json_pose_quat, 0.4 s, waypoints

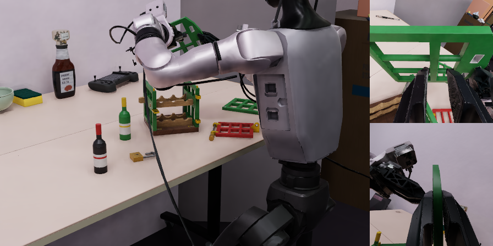R 302 -33 258, 61 56 56, 53 -81 24, 9. L 342 18 249, 35 -91 -22, -82 -42 39, 19. Camera -585 954 466, 66 -68 -32, -72 -69 0
{"right": {"position": [0.302, -0.033, 0.258], "rotation": [0.196, -0.406, -0.234, -0.861], "gripper": 0.009}, "left": {"position": [0.342, 0.018, 0.249], "rotation": [0.450, 0.723, -0.300, 0.431], "gripper": 0.019}}

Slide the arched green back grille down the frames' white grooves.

{"right": {"rotation": [0.196, -0.405, -0.235, -0.862], "gripper": 0.000}, "left": {"position": [0.336, 0.037, 0.252], "rotation": [0.446, 0.726, -0.296, 0.431]}}
